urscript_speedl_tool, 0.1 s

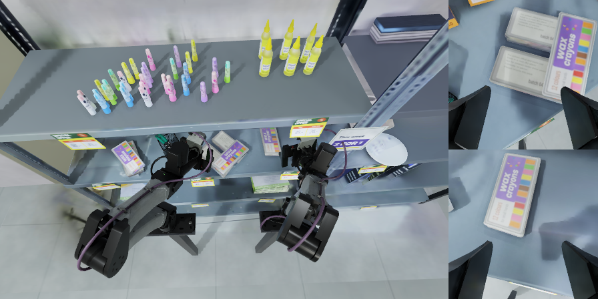R 274 790 475, -26 38 89, 96 1 28, 86. L -92 776 454, 44 42 79, 88 -3 -47, 86. Camera 880, 0 85 52, 100 1 0

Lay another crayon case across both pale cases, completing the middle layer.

speedl(in_tool([0.000, 0.000, 0.000, 0.00, 0.00, 0.00]), a=5) # right
rq_move(0) # right
speedl(in_tool([-0.047, -0.119, -0.072, 0.47, -0.11, -0.20]), a=5) # left
rq_move(0) # left
